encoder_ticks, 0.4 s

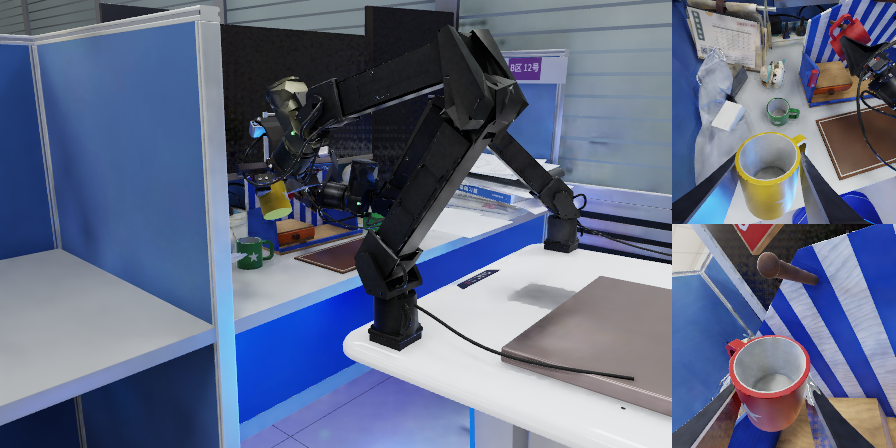R joints 43 135 74 71 24 30, 485 60 131, 94 33 11, 33 -76 -56, 52. L joints -2 54 40 -24 10 10, 306 261 174, 74 -21 -64, -28 -96 0, 52. Camera -442 910 365, 65 -71 -25, -74 -68 0
2541,3585,2893,2854,2322,2390,52,2024,2668,2508,1774,2165,2157,52

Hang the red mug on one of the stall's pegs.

2533,3609,2913,2858,2313,2390,39,2024,2668,2508,1774,2165,2157,39
